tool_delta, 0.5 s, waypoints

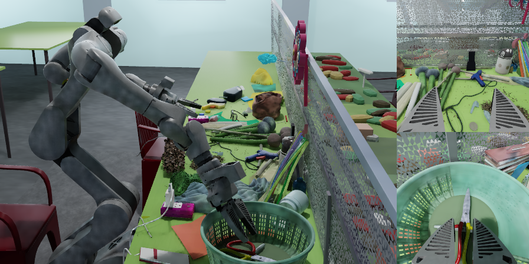R 144 737 1154, 51 77 -38, -56 -4 -83, 41. L -4 637 2026, 93 36 -12, -13 1 -99, 119. Camera 827, 0 34 94, 100 0 0

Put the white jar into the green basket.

R528405410525487445567 L500500500500500500499
